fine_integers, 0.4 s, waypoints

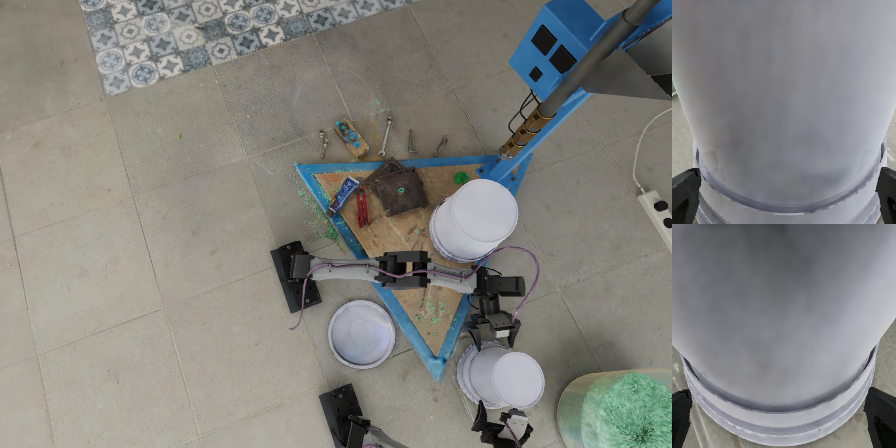R 401 -325 41, 41 71 -57, 86 -51 -2, 90. L 468 -168 45, -22 -94 -24, -97 23 -1, 90. Camera 42 10 1262, 10 26 -96, 94 -35 0
40098,-32545,4101,-21191,-11895,-10973,8960,46785,-16769,4504,11904,-15116,9344,8960

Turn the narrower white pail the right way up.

36989,-31271,6328,-20085,-11072,-11422,7190,41685,-19594,4825,11113,-15117,8848,7190
